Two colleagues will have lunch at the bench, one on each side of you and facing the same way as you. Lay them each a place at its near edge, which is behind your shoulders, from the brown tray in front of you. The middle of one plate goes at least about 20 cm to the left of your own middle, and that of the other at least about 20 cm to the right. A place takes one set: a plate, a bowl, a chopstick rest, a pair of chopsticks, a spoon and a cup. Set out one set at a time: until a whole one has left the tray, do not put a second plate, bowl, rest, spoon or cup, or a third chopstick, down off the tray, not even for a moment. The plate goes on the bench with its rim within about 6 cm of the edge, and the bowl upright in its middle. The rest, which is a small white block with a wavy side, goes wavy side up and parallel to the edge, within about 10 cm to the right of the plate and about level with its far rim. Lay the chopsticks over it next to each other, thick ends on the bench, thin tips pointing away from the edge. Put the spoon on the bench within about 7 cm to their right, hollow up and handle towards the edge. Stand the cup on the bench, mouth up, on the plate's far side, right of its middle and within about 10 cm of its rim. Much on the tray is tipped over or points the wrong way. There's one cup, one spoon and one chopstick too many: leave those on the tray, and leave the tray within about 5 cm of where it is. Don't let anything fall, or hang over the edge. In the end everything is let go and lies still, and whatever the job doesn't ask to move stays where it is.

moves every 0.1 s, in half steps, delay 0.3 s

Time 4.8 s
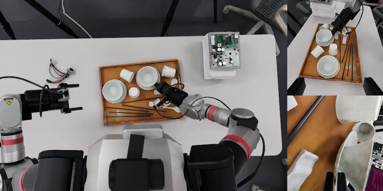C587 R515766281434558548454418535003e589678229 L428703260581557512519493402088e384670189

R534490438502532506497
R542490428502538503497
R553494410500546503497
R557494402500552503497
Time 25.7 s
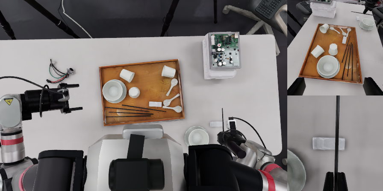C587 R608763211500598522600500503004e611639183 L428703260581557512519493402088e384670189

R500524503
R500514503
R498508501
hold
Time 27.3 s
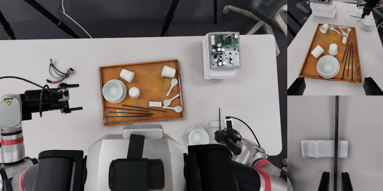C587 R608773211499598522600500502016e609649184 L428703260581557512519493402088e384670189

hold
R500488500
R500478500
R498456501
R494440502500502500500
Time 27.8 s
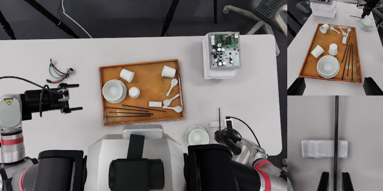C587 R608773211499598522600500502017e609648184 L428703260581557512519493402088e384670189

R465450510498512504500
R437464516497522507500
R400474525497532510500
R379480528494540512500
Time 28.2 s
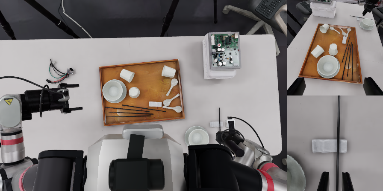C587 R606764211499598522600501500017e610641182 L428703260581557512519493402088e384670189

R363482535494542516500
R361484536493544515500
R359488537493544515492
R358490539495544514492e448602486
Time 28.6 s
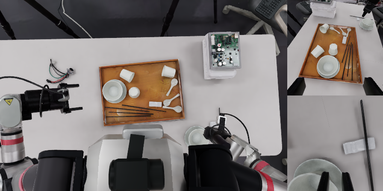C587 R585759216498598518596507474017e609643180 L428703260581557512519493402088e384670189

R359492537494544512495e430610491
R360494539494544512500
R359496537492544513500
R359498537491544511500
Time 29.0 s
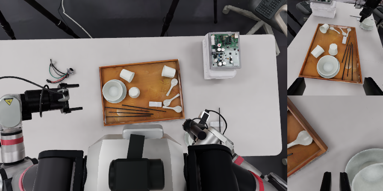C587 R552757224494599513579513440010e596664177 L428703260581557512519493402088e384670189

R362502538490544510500
R363504535490544510500
R363508535491546509500
R361510533490544510500
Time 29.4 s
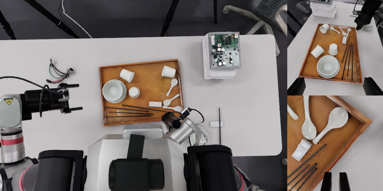C587 R527757231490599510556514418009e575683177 L428703260581557512519493402088e384670189

R364514534489544508500e396526560
R366516533487544507500e432524601
R377516532489538505500
R388516529491534504500
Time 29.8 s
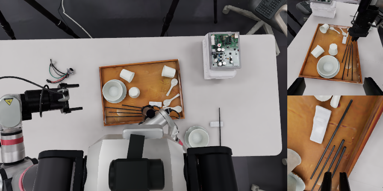C587 R494759239485599506519508402009e547694189 L428703260581557512519493402088e384670189

R416524524494524502500e479496621
R445532520497514500500e483488599
R477540512499506498500
R493542507
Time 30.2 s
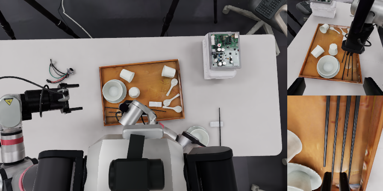C587 R471762243482598502494501400009e538697208 L428703260581557512519493402088e384670189

R497530500
R500516500
R500506500e505496524
Re506496523
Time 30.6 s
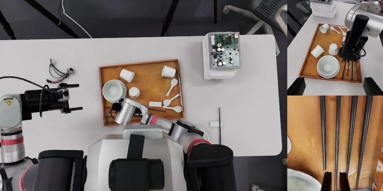C587 R466770245482598502490500401009e535695220 L428703260581557512519493402088e384670189

R505502504
hold
hold
R504502502
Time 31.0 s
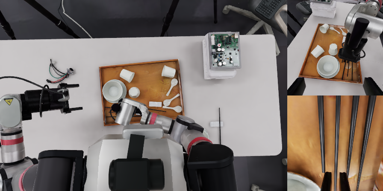C587 R465771245482598502490500401009e536694223 L428703260581557512519493402088e384670189

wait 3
R500504500
R498510501
R497512500502500499500
R493510497e496492525
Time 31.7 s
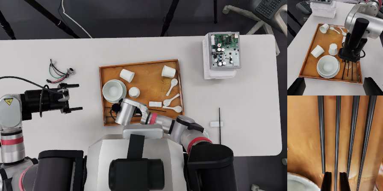C587 R466772245482598502490500401009e536694223 L428703260581557512519493402088e384670189

R494508499e498490531
R501506504
hold
hold
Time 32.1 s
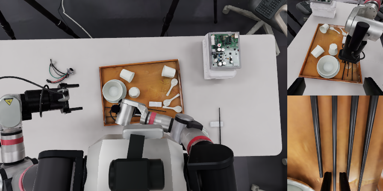C587 R465774245483598502489500401009e535694225 L428703260581557512519493402088e384670189

R499500498500500500490
R499500498500500500490
hold
hold
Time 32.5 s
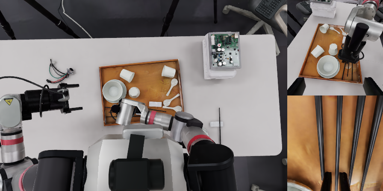C587 R466775246483599502490501401007e535693227 L428703260581557512519493402088e384670189

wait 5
R500490500
R500480500
R503460500
R507444500500498500497e523494528
R530446493502488499497e545494532
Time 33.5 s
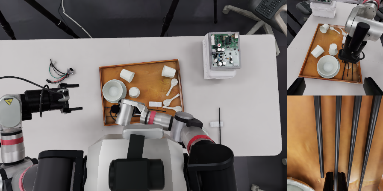C587 R465773245483599502490501401004e536693227 L428703260581557512519493402088e384670189

R556456489503480498497
R592470478502470496497
R617482467501460494497
R635488462503456493497
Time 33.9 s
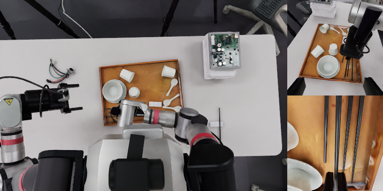C587 R469763244483599502495501400004e543692231 L428703260581557512519493402088e384670189

R637486461502454496497
R638486459501454494497
R638488462501456494497
R637490461499454496497e615432474
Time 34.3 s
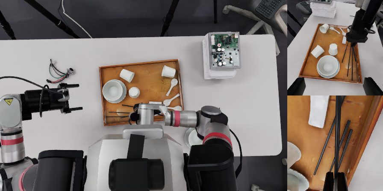C587 R494759238487599500525503403004e566689232 L428703260581557512519493402088e384670189

R640490461499454496497e608422469
R640492461500456497497
R641494460500456497497
R640494458498456497497
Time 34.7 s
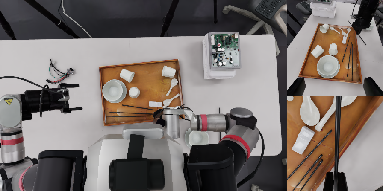C587 R522756229490599496557503418004e590675230 L428703260581557512519493402088e384670189

R640496461498454497497
R640498461498454497497
R642500461499456496497
R642500461498456497497
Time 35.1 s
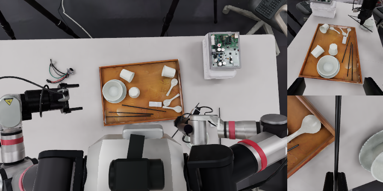C587 R551755221493600493582502442004e607655225 L428703260581557512519493402088e384670189

R641502460496456498497
R635508465498458497497e509456479
R627512468498460497497
R593524475497472500497
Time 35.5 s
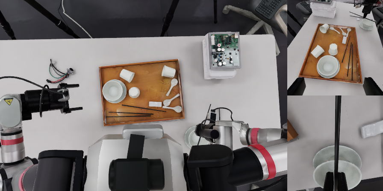C587 R583756212496599490598501478004e614637221 L428703260581557512519493402088e384670189

R566534482499482498497
R527546493500490500497
R511552495
R500546500
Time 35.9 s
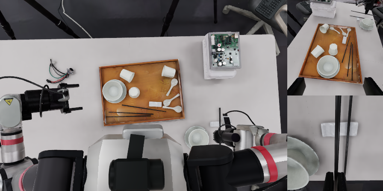C587 R604761207500599488600500501004e614636219 L428703260581557512519493402088e384670189

R500538500
R500526500
R500518500
R502508499
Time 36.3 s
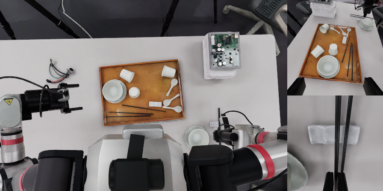C587 R605770207500599488600500503004e613644219 L428703260581557512519493402088e384670189

hold
hold
hold
hold
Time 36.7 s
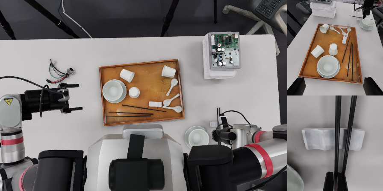C587 R605773207500599488600500503004e612647219 L428703260581557512519493402088e384670189

hold
R500500500500500500515
R500500500500500500515
R500500500500500500510
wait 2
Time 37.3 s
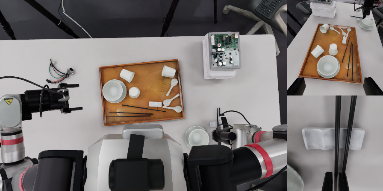C587 R605773206500599488600500503011e612647219 L428703260581557512519493402088e384670189

hold
hold
R500490500
R500478500
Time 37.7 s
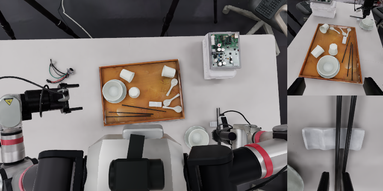C587 R605773206500599488600500503017e612646219 L428703260581557512519493402088e384670189

R500458503499502498500
R496442508
R473446527503512498500
R452458542505522496500
R419470568506532498500
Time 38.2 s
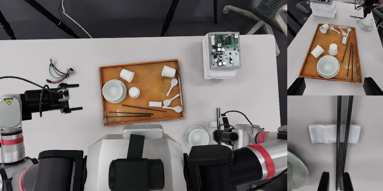C587 R604766207500599487600500501017e613641219 L428703260581557512519493402088e384670189

R405474583505542496500
R391482591506544498508
R389488592508544497508
R386496592509544499505
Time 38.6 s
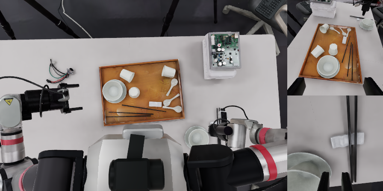C587 R593758217501599490598497481017e613636222 L428703260581557512519493402088e384670189

R388502591507544500500
R388510591507544500500e460582534
R390516594507544500500e450588533
R398520584506542501500
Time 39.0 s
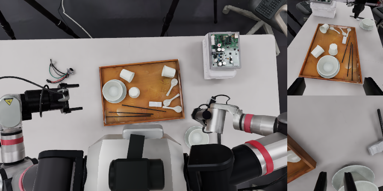C587 R570756235501600494585496448025e609645229 L428703260581557512519493402088e384670189

R409522578506538501500
R433518558504526499500
R455514540503518500500
R481508518502510499500
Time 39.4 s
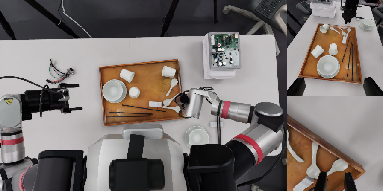C587 R548760254500600498564499423025e599661236 L428703260581557512519493402088e384670189

R495502506
hold
hold
hold
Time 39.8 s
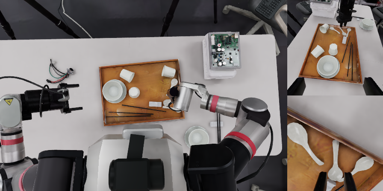C587 R540762260500600500555500416025e592668240 L428703260581557512519493402088e384670189

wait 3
R501516502
R501532502
R502542499
R502546496
R502540496
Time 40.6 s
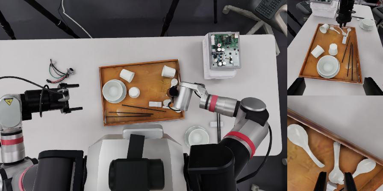C587 R540765261500600500555500416025e591669240 L428703260581557512519493402088e384670189

R500532497
R500520500
R500510497
R500504497
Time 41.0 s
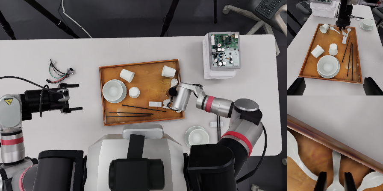C587 R540773261501600500555500416025e588672239 L428703260581557512519493402088e384670189

hold
R499502498500500503475
R499502498500500503475
R502500499500500500487
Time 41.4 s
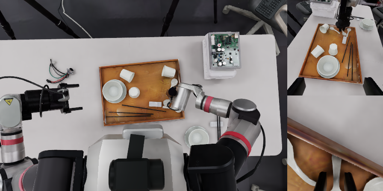C587 R540775261501600500555500416025e587674239 L428703260581557512519493402088e384670189

R503500500500500500487
R503500500500500500487
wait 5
R500490500 L511506502507506507500
R500480500 L522514504514512512500
R500458500 L550530508529528526500e483482514
R502440499500504500490 L573546512541540540500e475478528
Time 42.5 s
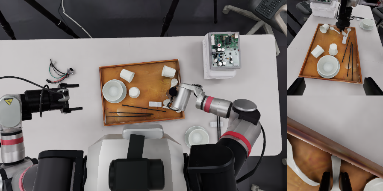C587 R540775261500600500555500417014e588673239 L428704260581558512518494402088e384670189

R521446485500520500490 L590562509545558549490
R540456466501532502490 L603572512547570555490
R573472440500552500490 L609578515543576553493e514518633
R591484424500570500490 L611582516536580550500e540524651
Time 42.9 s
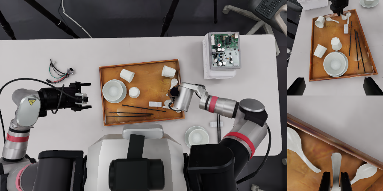C587 R542764259499600500549500413014e594667236 L441714263564577509486523404084e383669198

R606490411499578498490 L605592516527586552500
R608492410500578500490 L608594516520588552500
R609494409499580498490 L601592516514582547500
R609496409497580500490e531432423 L592588515505574541500e637500615
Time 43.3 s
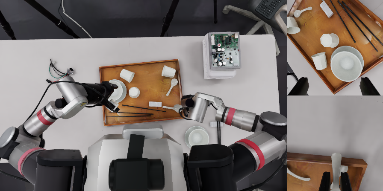C587 R558760247500600500509500400014e605659226 L460730266536593505433530432077e389673220

R608500410500580500490e521436430 L564564510502552530500e604482590
R614504408499580498490 L540540511502536520500
R611508405497580500490 L518520504500518510500
R614510408499580498490 L508504501
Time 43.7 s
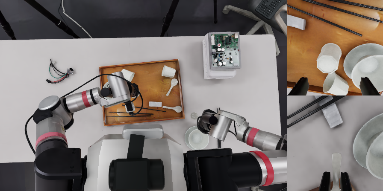C587 R580759228499600501450500413014e614645209 L480749269506600500402506482077e415679244

R607512413499578498490 Le497474527
R603514414499574498490 Le497466534
R578524434500558500490 L494500505
R558532451499542498490 L496502501
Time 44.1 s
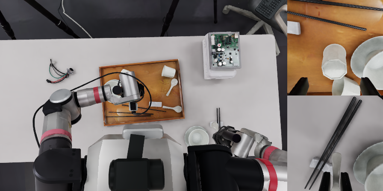C587 R604761210499600500409500458014e615636199 L484753269500600500400500493077e423677249

R526540478500524500490
R509544491500508500490 Le502466530
R496540501 Le502462533
R496534501 L493498507
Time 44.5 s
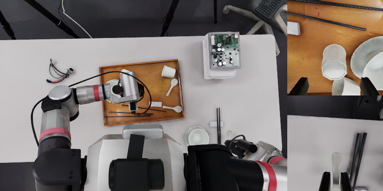C587 R619766197500600500400500495014e614639195 L483753269500600500400500494077e423674253

R497522502
R497514502
R497508500 Le502476520
R496504501 Le503478518
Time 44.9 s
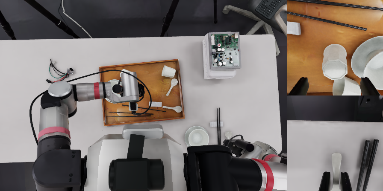C587 R620773196500600500400500497014e613646196 L483753270500600500400500494077e423671256

hold
hold
hold
hold
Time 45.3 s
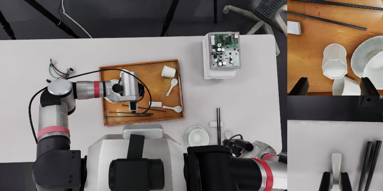C587 R620775196500600500400500497013e612648196 L483753270500600500400500494077e423668258

hold
hold
hold
hold
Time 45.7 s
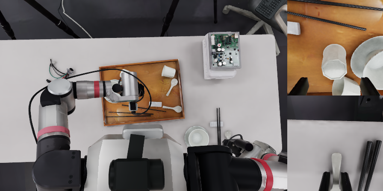C587 R619775196500600500400500497013e612648196 L483753270500600500400500494077e423668258

R500500500500500500514 L502516499
R500500500500500500510 L500532497499498498500
R500500500500500500506 L503544493
L503548493498498501500
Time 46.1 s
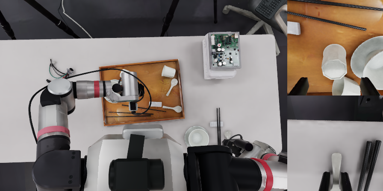C587 R619775196500600500400500497014e612648196 L483753270500600500400500493077e424668258

L503540493e521510495
L502532496e516506498
L502518499
L502510496
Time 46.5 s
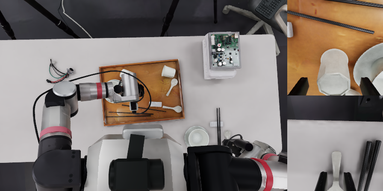C587 R619775196500600500400500497023e612648196 L483762269500600499400500492077e426671256

L502504496500500500465
L503502498500500500465
L503500498500502500479
L503500498500502500489
